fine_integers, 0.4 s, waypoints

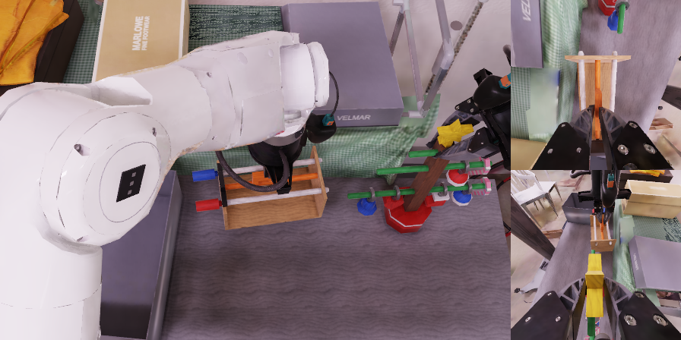R 417 -266 158, -9 63 -77, 99 12 -2, 22. L 415 -17 74, 0 1 -100, -99 -16 0, 10. Camera 24 3 876, 44 0 -90, 1 -100 0
41668,-26617,15758,-17055,-19020,-5867,2184,41456,-1720,7376,-23865,20284,181,981

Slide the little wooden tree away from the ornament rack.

42441,-27424,16302,-16462,-19454,-5856,0,41957,-1909,4334,-23882,20276,101,0
